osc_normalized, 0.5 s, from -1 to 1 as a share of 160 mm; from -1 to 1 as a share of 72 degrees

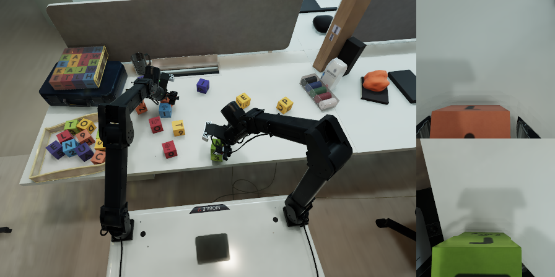R 270 -52 72, 11 49 -86, 97 -25 -1, 47. L 588 155 40, 52 -25 -82, -42 -91 1, 63. Camera -193 4 843, 55 -3 -83, -8 -100 -2

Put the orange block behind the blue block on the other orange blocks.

[-0.001, 0.000, 0.156, 0.000, 0.001, 0.001, -0.77, -0.003, 0.001, 0.022, -0.001, 0.000, -0.001, 1.00]
